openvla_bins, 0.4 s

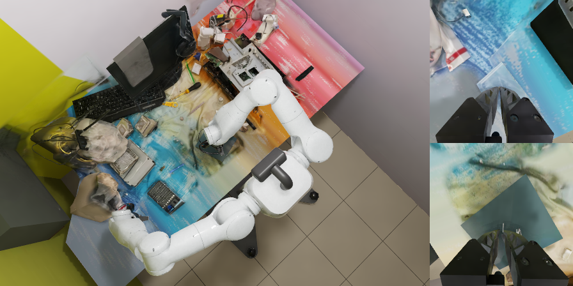R 16 8 1470, 1 21 98, -36 -91 20, 10. L -389 386 1431, 0 20 98, 99 -12 2, 1. Camera 1494, -1 -20 -98

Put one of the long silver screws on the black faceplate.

126 129 131 129 128 128 32 128 128 128 128 128 128 1
